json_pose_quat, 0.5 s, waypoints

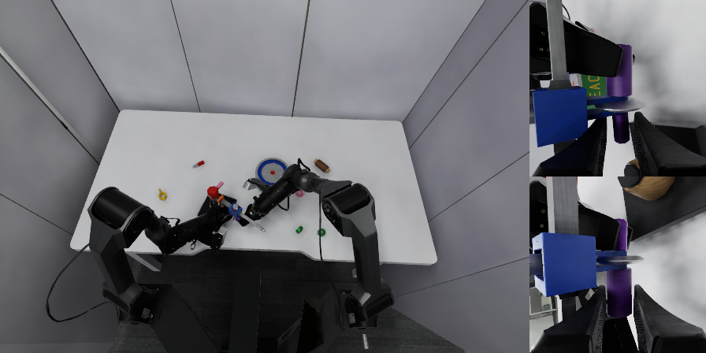R 243 29 60, -44 69 -58, 54 -31 -78, 21. L 265 82 63, 58 -67 -46, -36 30 -88, 21. Camera -89 -22 936, 50 -1 -87, 2 -100 2
{"right": {"position": [0.243, 0.029, 0.060], "rotation": [0.454, -0.807, -0.371, 0.066], "gripper": 0.021}, "left": {"position": [0.265, 0.082, 0.063], "rotation": [0.160, -0.328, 0.790, -0.493], "gripper": 0.021}}

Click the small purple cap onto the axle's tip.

{"right": {"position": [0.244, 0.027, 0.059], "rotation": [0.452, -0.808, -0.371, 0.064], "gripper": 0.000}, "left": {"position": [0.247, 0.108, 0.079], "rotation": [0.163, -0.334, 0.787, -0.492], "gripper": 0.020}}
